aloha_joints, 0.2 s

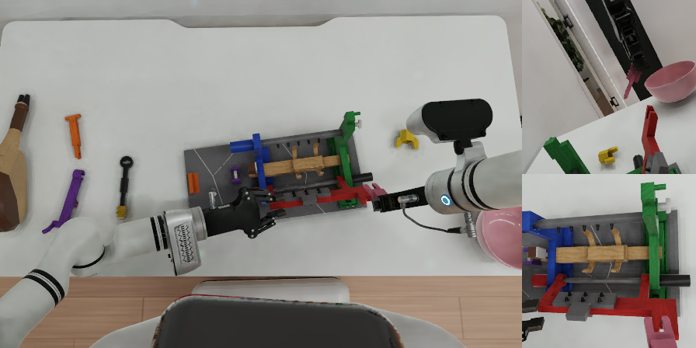R joints 60 42 -163 -121 95 39 51, 236 -190 210, 4 26 -96, 17 -95 -26, 20. L joints -7 -103 135 64 37 48 -20, 246 -14 140, 24 -93 -27, -88 -9 -47, 22. Camera 145 3 861, 22 1 -98, -2 -100 -2
[-0.125, -1.806, 2.350, 1.116, 0.651, 0.829, -0.356, 0.37, 1.053, 0.732, -2.845, -2.110, 1.654, 0.681, 0.890, 0.33]

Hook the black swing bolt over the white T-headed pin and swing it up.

[-0.126, -1.694, 2.373, 1.192, 0.642, 0.802, -0.479, 0.37, 1.213, 0.887, -2.839, -2.098, 1.613, 0.824, 1.116, 0.00]
